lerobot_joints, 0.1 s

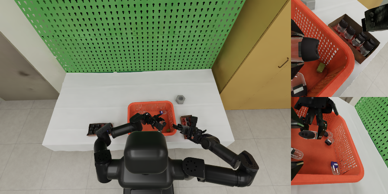R joints -83 -99 119 -133 -107 8 0, 362 -239 222, 58 61 -54, 24 -77 -60, 54. L joints -47 24 -75 -104 -16 25 -49, 412 -131 158, 15 -64 -75, -72 45 -53, 40. Camera -89 -21 1403, 53 3 -85, 1 -100 -2
{"right_j1.pos": -82.8, "right_j2.pos": -99.0, "right_j3.pos": 118.8, "right_j4.pos": -132.8, "right_j5.pos": -106.7, "right_j6.pos": 8.3, "right_j7.pos": -0.1, "right_grip.pos": 52, "left_j1.pos": -47.0, "left_j2.pos": 24.2, "left_j3.pos": -74.6, "left_j4.pos": -104.2, "left_j5.pos": -16.2, "left_j6.pos": 25.3, "left_j7.pos": -49.3, "left_grip.pos": 38}

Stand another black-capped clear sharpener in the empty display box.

{"right_j1.pos": -81.6, "right_j2.pos": -97.6, "right_j3.pos": 121.4, "right_j4.pos": -133.4, "right_j5.pos": -105.6, "right_j6.pos": 3.4, "right_j7.pos": 0.8, "right_grip.pos": 52, "left_j1.pos": -45.0, "left_j2.pos": 22.8, "left_j3.pos": -73.3, "left_j4.pos": -104.9, "left_j5.pos": -15.9, "left_j6.pos": 27.9, "left_j7.pos": -46.9, "left_grip.pos": 0}
